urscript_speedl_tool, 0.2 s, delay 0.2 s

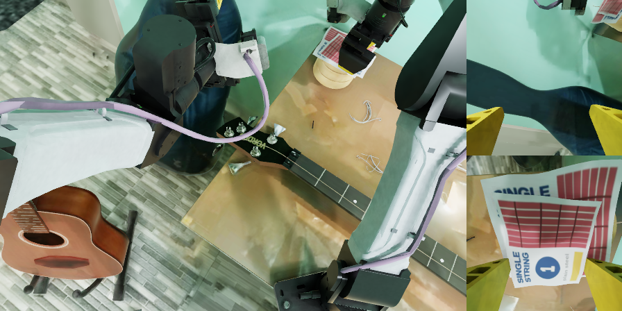R 306 459 441, 0 100 0, 60 0 80, 79. L 23 361 387, 44 11 89, 34 90 -28, 94. Camera 545, 9 91 40, 100 -10 0

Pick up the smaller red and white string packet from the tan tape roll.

speedl(in_tool([0.000, 0.000, 0.000, 0.00, 0.00, 0.00]), a=5) # right
rq_move(59) # right
speedl(in_tool([0.000, 0.000, 0.000, 0.00, 0.00, 0.00]), a=5) # left
rq_move(0) # left
